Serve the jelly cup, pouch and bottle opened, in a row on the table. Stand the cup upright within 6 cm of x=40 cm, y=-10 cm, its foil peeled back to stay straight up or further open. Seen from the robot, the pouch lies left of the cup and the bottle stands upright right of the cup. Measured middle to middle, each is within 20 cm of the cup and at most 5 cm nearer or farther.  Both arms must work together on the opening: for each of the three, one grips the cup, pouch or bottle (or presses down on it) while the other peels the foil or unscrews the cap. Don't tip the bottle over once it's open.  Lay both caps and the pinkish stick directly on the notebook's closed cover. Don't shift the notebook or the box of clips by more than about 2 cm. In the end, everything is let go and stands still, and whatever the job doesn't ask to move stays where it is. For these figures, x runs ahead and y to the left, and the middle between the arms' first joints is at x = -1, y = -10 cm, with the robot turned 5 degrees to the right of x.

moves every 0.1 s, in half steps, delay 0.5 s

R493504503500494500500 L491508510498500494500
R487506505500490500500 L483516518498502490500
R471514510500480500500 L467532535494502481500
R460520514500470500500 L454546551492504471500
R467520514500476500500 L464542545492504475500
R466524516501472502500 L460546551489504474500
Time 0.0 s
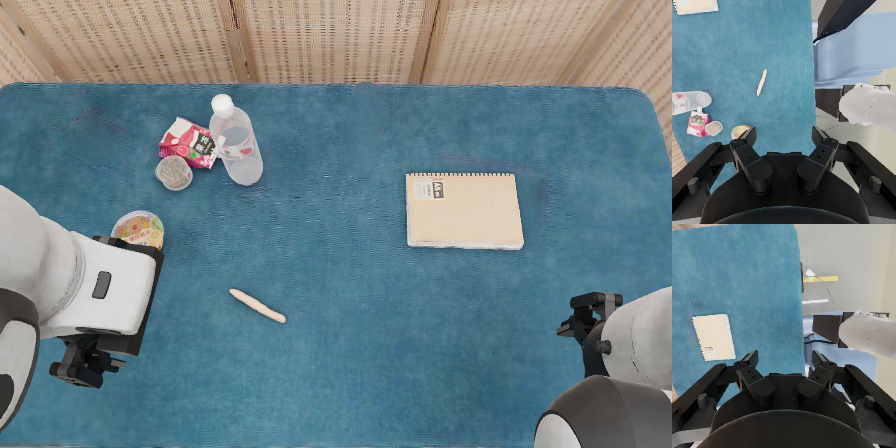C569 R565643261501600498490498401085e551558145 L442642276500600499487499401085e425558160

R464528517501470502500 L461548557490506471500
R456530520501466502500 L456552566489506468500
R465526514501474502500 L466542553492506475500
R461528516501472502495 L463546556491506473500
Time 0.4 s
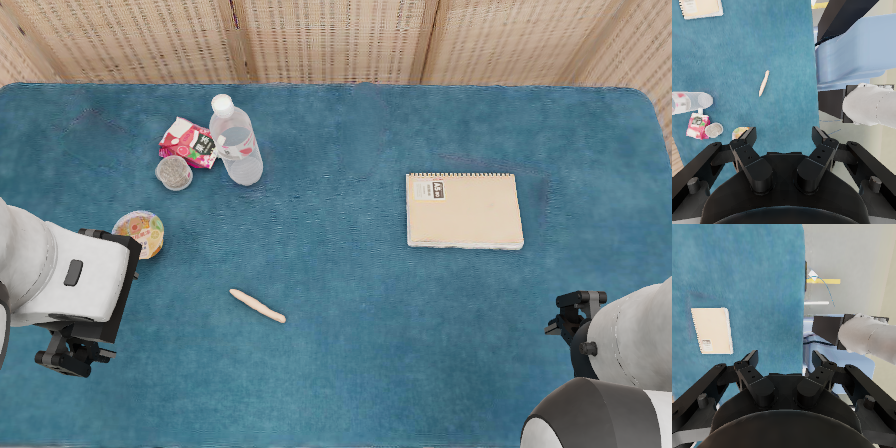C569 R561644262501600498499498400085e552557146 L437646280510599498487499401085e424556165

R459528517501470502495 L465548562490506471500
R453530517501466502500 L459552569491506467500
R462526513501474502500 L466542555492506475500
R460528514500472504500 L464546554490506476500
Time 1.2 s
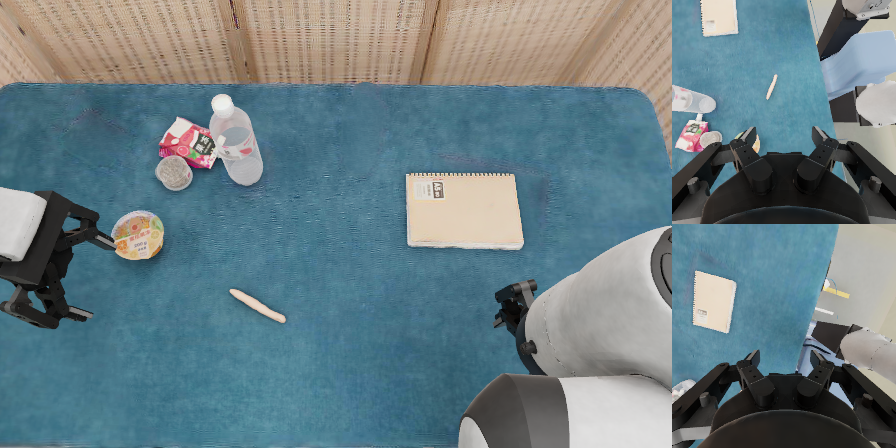C569 R552648266502600498527498404080e555555151 L424659294537593492483498401085e422551191

R457526516500470504500 L459550558489508472500
R451528518500466504500 L451552564488508466500
R459524517500474504500 L456544551491508473500
R457524518500474504495 L451550555491508473500
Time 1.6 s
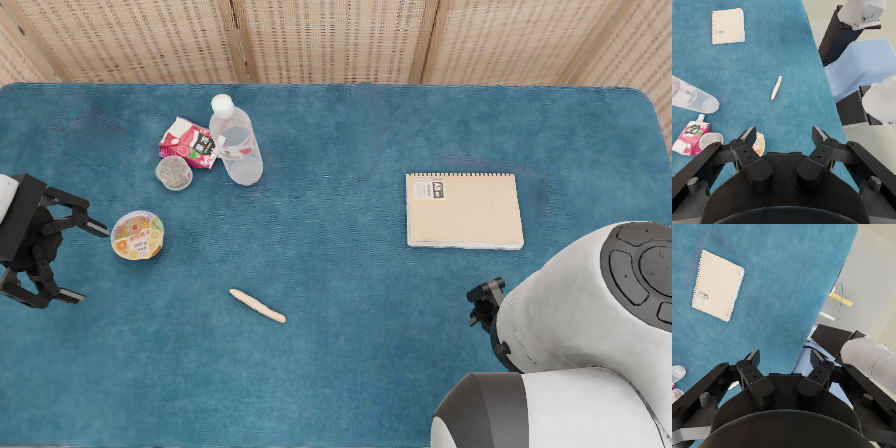C569 R547651268502600498540497408080e556554154 L418664301549586488482497402085e423552208

R455524521500470504495 L453552558492508471500
R449524523500466504500 L449554566492508464500
R458520519500474504500 L459544554493506473500
R456522520499474503500 L458554556492506471500
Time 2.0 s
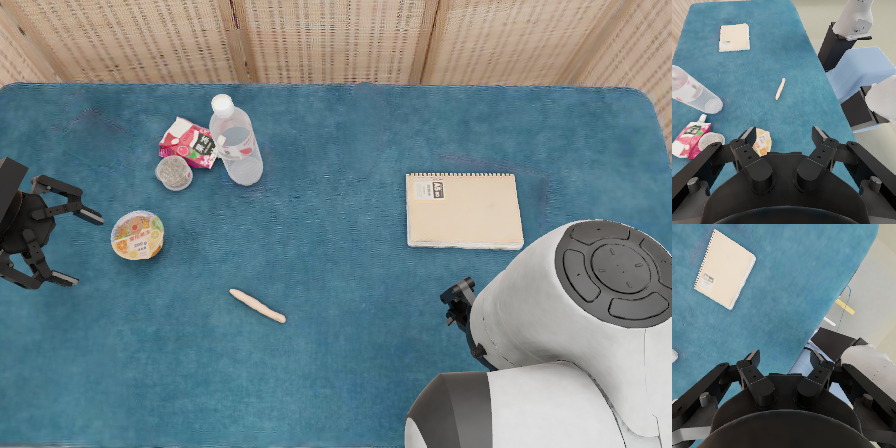C569 R542654269502600498552498415080e557553158 L412670307560579484479496402085e423557226

R455524521500470504500 L459556558493508468500
R449526523500466504500 L458560565494508464500
R441530524500462504500 L458574565492508460500
R437532526499458503500 L462588561491508458500
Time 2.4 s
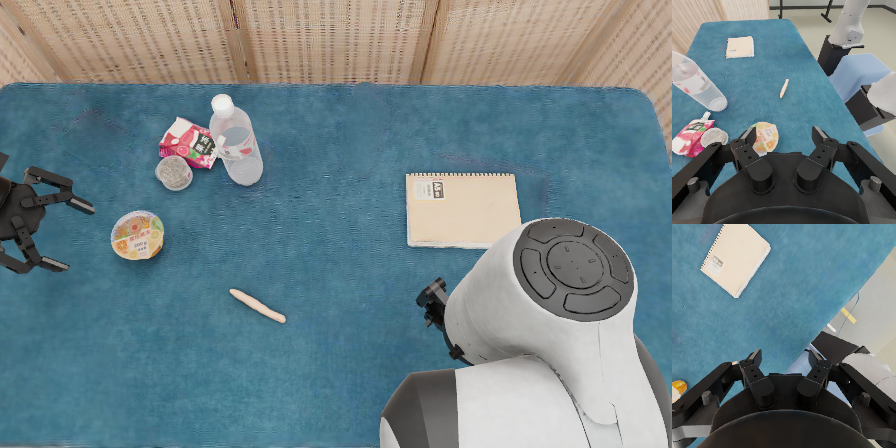C569 R536656271502600499564498423075e557552161 L405675314569570481477496403085e419567242

R443530524499462503500 L474584552493508462500
R438532528499458503496 L483588544494508464500
R434536529499454503500 L493584540496508465500
R427538532500450504495 L503572529497508471500
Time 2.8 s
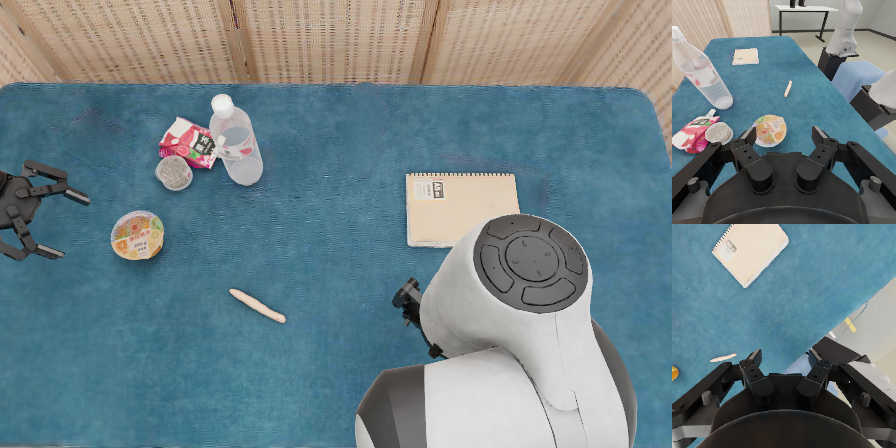C569 R530659273502600499576498435075e557551167 L399683322580557478476497403085e409584256

R422542532497446503500 L509562522497506477500
R420542533497446503500 L508538514498504484500
R419542535497446503500 L505516511500504489500
R419544535497446503500 L501500508500502494500
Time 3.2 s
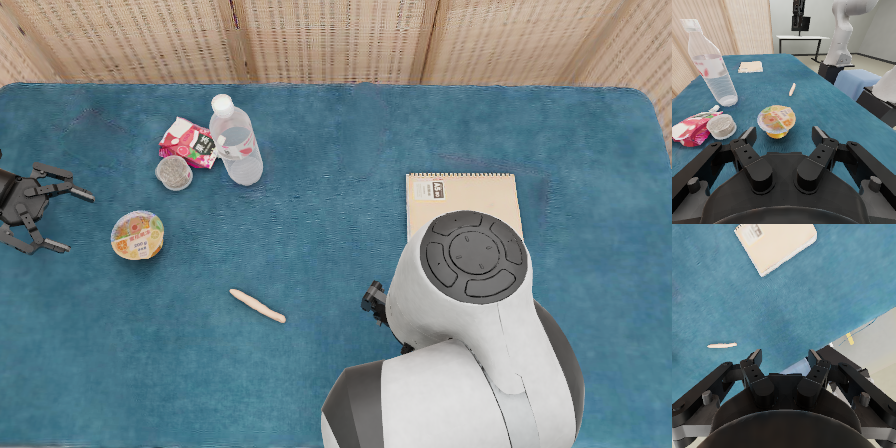C569 R523662276502600500587498450070e556550173 L397694327587543476474498403085e401600264

R419544535497444503500 L499494507
R419544535499444503495 L498494505
R421544535499444503495 L499496503
R421544535499444503495 L500498500498500494500
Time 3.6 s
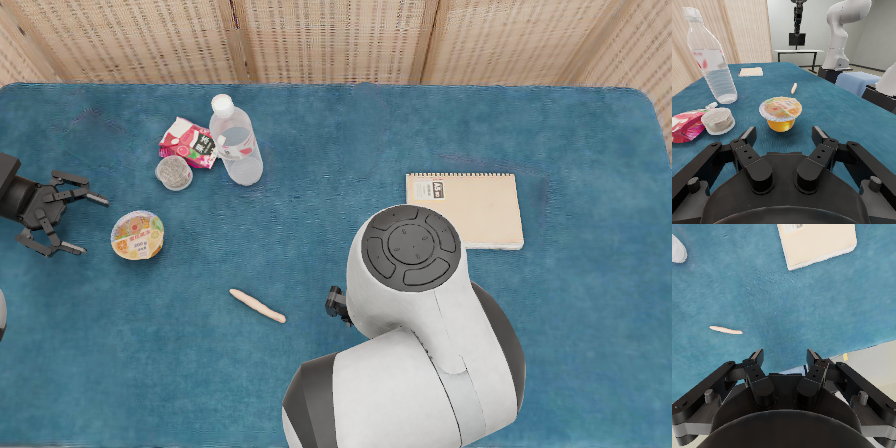C569 R513667279502600500597498475069e553550181 L399703328590536474472499404085e396612266

R422544536499444503500 L502498499498500494500
R422544536499444503500 L502498499498500494500
R422544536499444503500 L503498501498500494500
R422546536501444502500 L503498501498500494500
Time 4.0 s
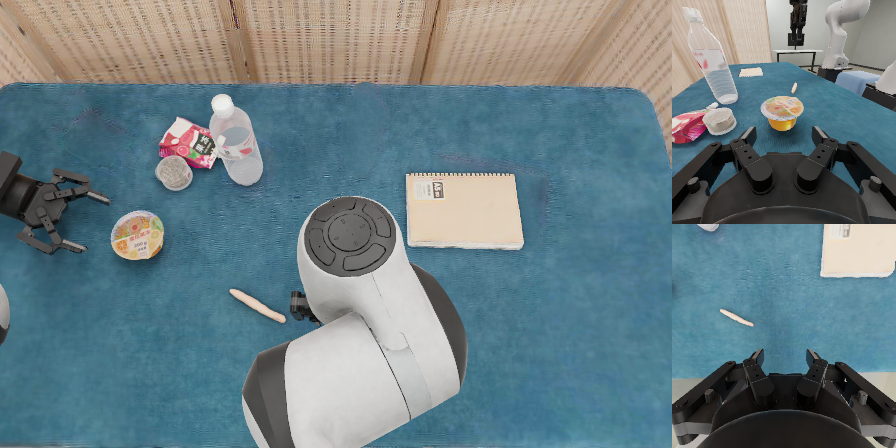C569 R502672283501600500600499502064e548551190 L398702329589537474472500404085e396613267

R425546538500444500500 L503498501498500494500
R425548538500444500495 L503498501498500494500
R425548538500442500495 L503500501498500494500
R427552539502442499494
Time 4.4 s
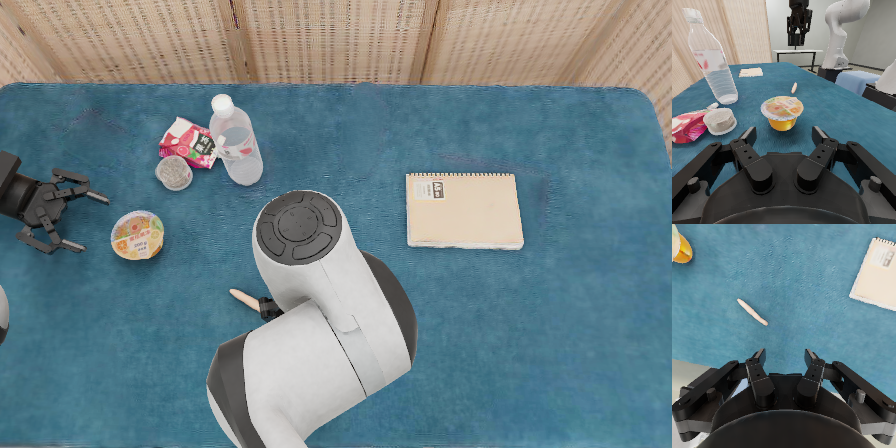C569 R492677286500600499596500529062e543553199 L398702329589537474472500404085e396613267

R429556538502442499500
R438562534502446499500
R449564528500452500500
R461560525501462502500
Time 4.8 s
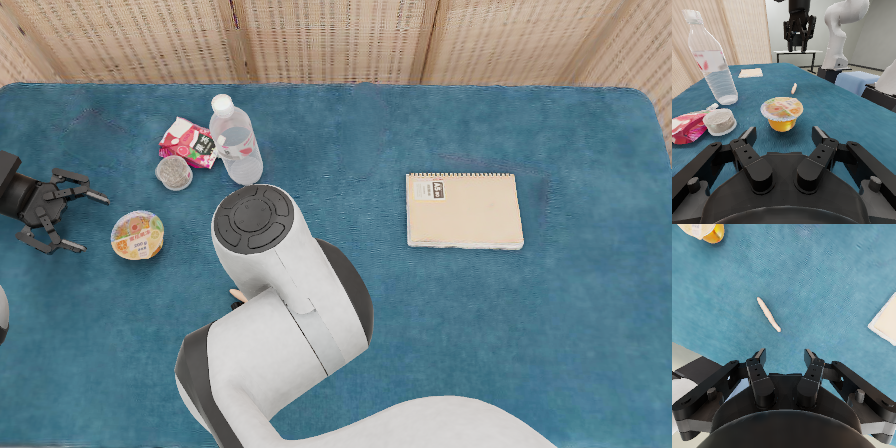C569 R481682290500600499584501554057e538557207 L398702329590536473471500404085e396614267

R470554521501468502500
R477546518503474501500
R481540517503478501500
R484534513503482501500
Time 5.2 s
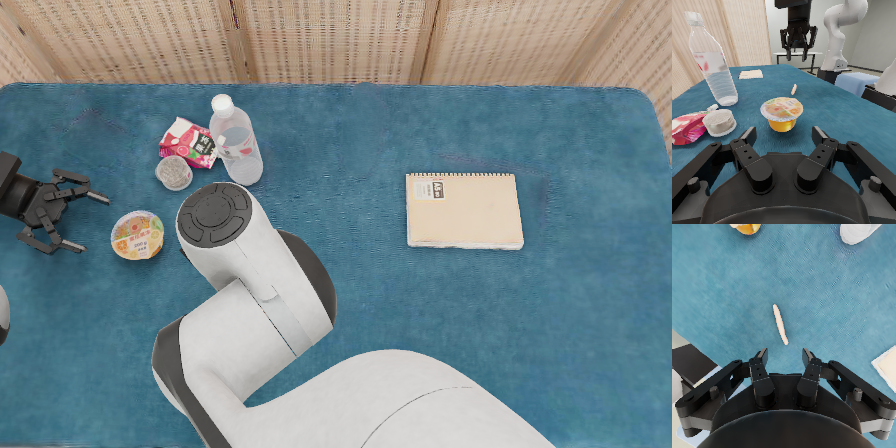C569 R473688293501600499567500574055e534561215 L398702329590535473472500404085e395615267

R487526512502486499500
R489524511502488499500
R491526510503488501500
R490528508501488502500
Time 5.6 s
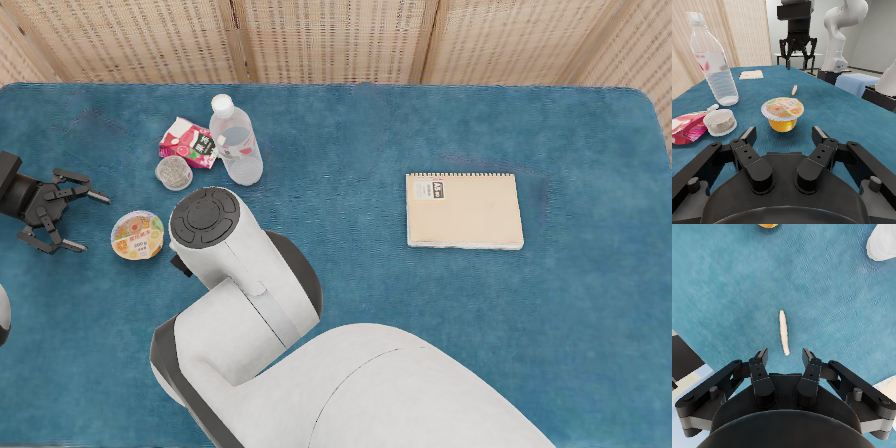C569 R470695295500600499556501583055e531565220 L398702329590534473472500404085e395615267

R492528508501490502500
R492522508501492502500
R492516508503494501500
R495512509
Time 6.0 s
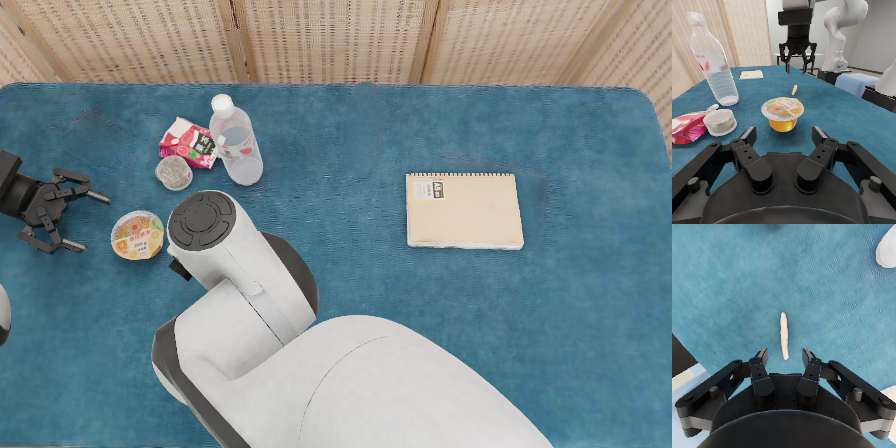C569 R469697295501600499553500585055e530566222 L398702329590534473472500404085e395615267

R494510507
R494510507
R496510506
R496510506
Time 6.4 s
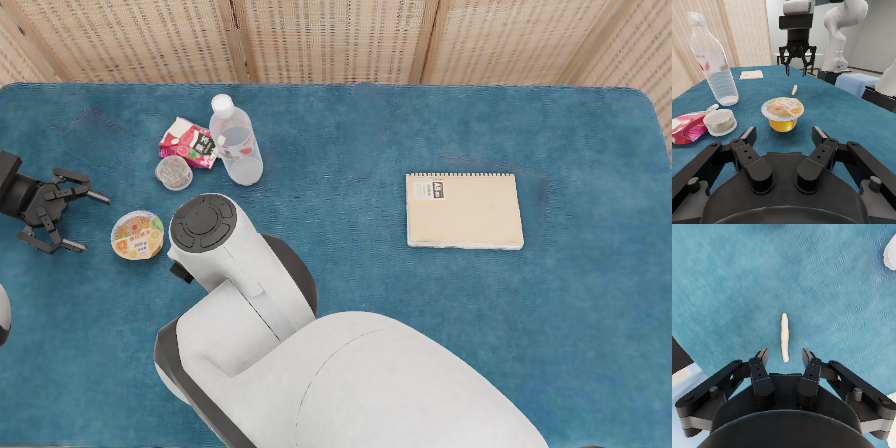C569 R468699295501600499551501586055e529567223 L398702329590534473472500404085e395615267

R496510506
R496510506
R496510506
R496510506
R497508503
R499504503
hold
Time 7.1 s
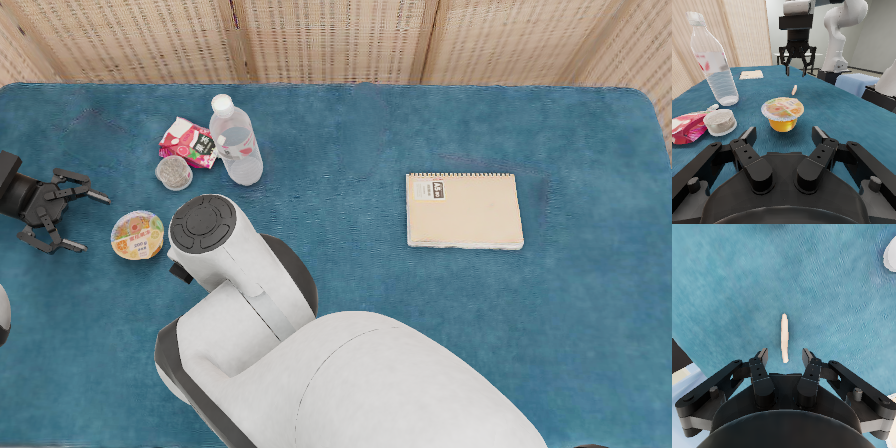C569 R468699296501600500550500586055e529567223 L398702329590534473472500404085e395615267

hold
hold
hold
R499508503 L509504496
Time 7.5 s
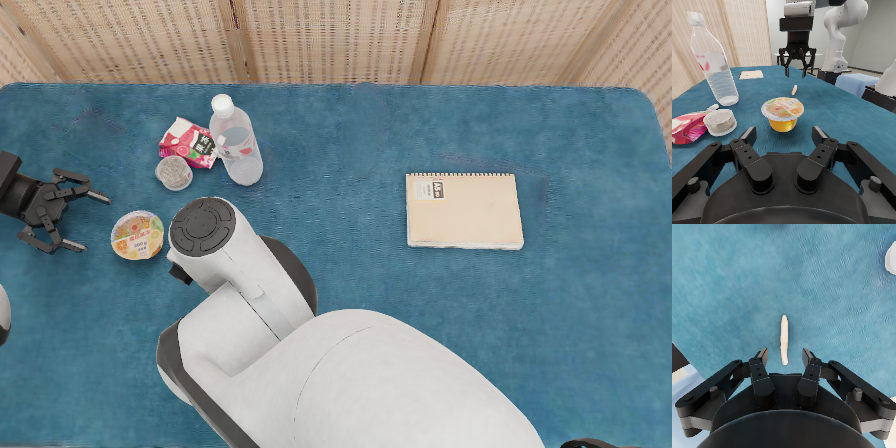C569 R468701296500600500550500587055e529568224 L398702329590534473472500404085e395615267

R497518503 L519508494
R494532502 L535514490
R493544503 L549520487
R493548503 L559526486
R493546503 L561524486
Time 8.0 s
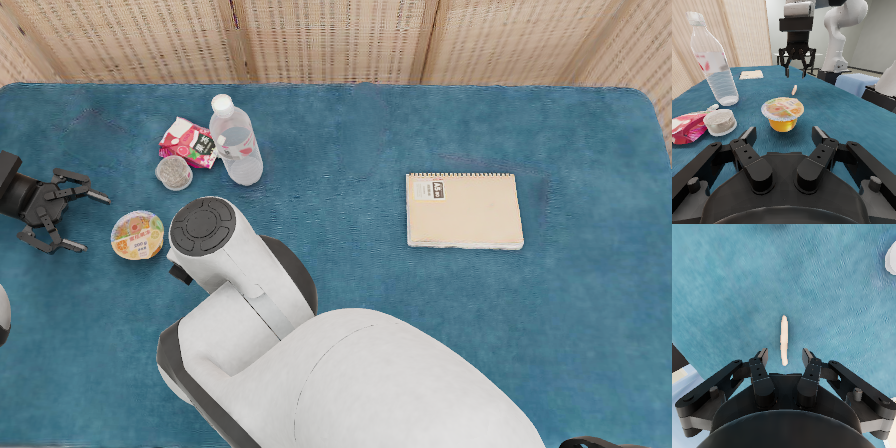C569 R468701296500600500549500587055e529568224 L398702329590534473472500404085e395615267

R493538505 L557520485504500505500
R495526504 L540512488506500504500
R495518504 L532508489506498504500
R498512505 L526506489506498504500
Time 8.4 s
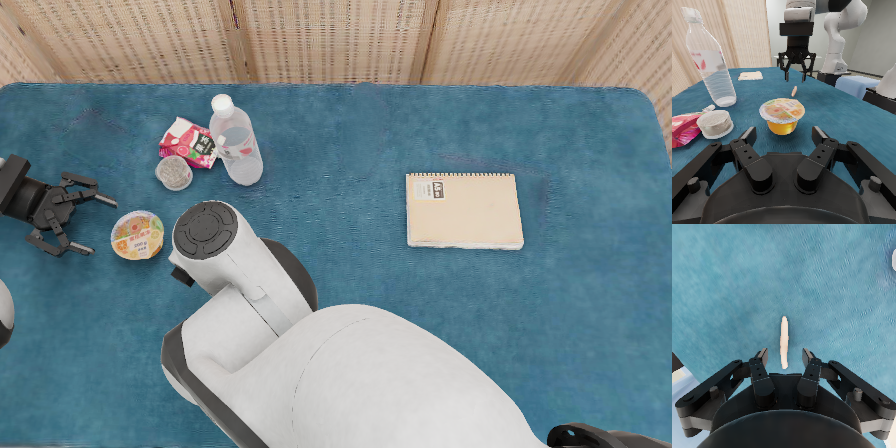C569 R467705296500600500548500587055e528570227 L403705328591532472471498404085e397615267

R499510503 L521508489506498504500
R499508503 L522508491506498504500
R501508502 L520508492506498504500
R501506502 L520508492508500503500
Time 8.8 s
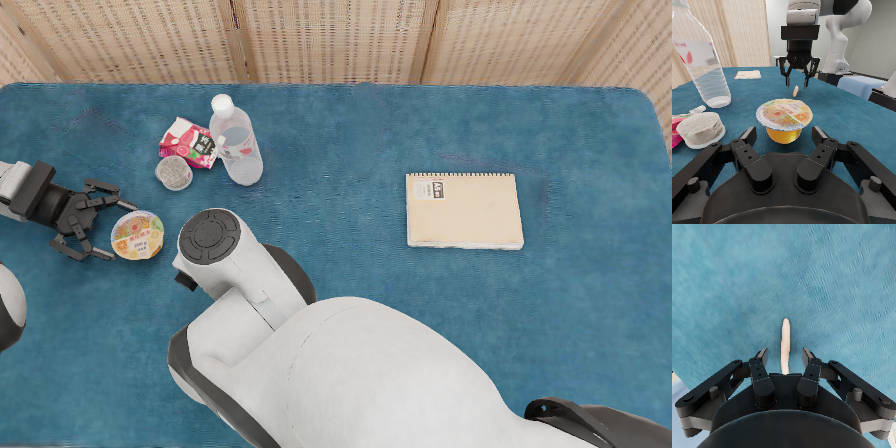C569 R467710296499600499548501588055e527573229 L410707327590532471471497404085e400613268

R501504502 L520508492509500505500
L519508494507500506500
L515506494507500506500
L511504495506500504500
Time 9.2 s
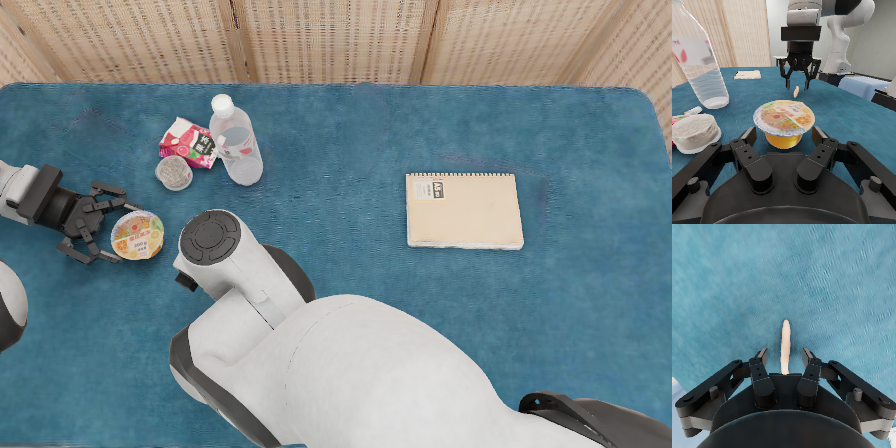C569 R466711296499600499547501588055e526574230 L413708326591531472471497404085e401611268

L507502497506498504500
L504502498506498504500
L503502497506498504500
L503502497507500506500
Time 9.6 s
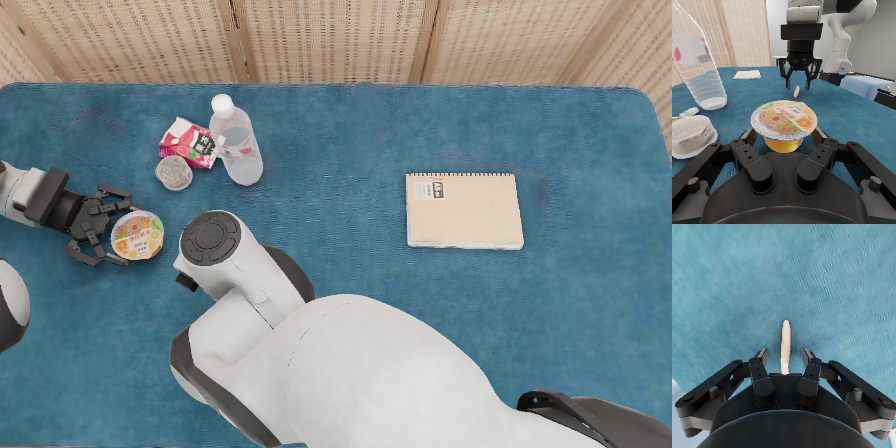C569 R466712296499600500548501588055e526574230 L415709325591532472471497404085e402610269

L501502497507500506500
L502502499507500506500
L503504497506500504500
L503504497506500504500
